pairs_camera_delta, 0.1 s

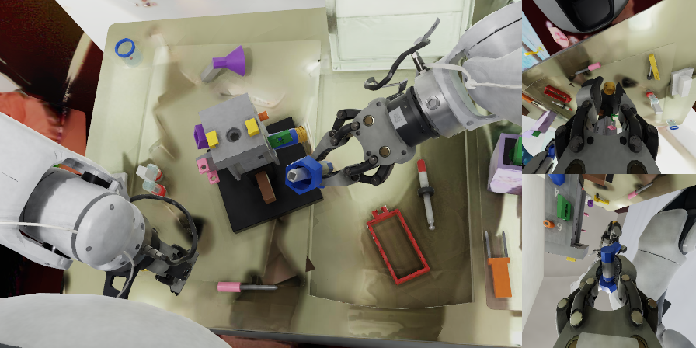R 70 -5 688, -76 44 48, 44 89 -12, 20. L -118 130 792, 29 36 89, -86 -31 40, 19. Camera 847, -23 -33 -92

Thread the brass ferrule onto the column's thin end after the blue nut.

R: position x=-6 y=+21 z=+18 rotation rx=-3.8 ry=+0.5 rz=+3.5 grip=-20 | L: position x=-1 y=-10 z=-34 rotation rx=-2.4 ry=+0.0 rz=-4.8 grip=-19
